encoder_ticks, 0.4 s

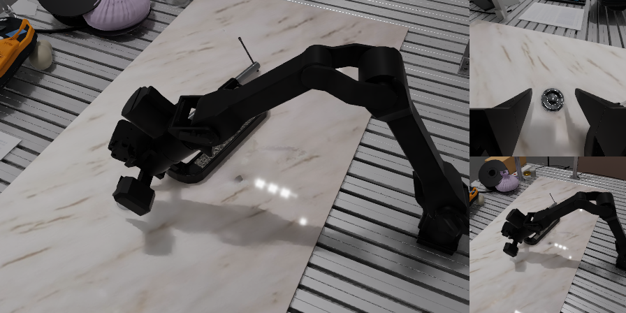R joints 18 122 84 -6 0 -1, 538 174 66, 69 23 -69, 32 -95 0, 68. Camera 84 564 737, 33 -58 -74, -89 -46 -4
2250,3436,3007,1984,2042,2042,68

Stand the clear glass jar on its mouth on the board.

2249,3398,2952,2069,2041,2043,69
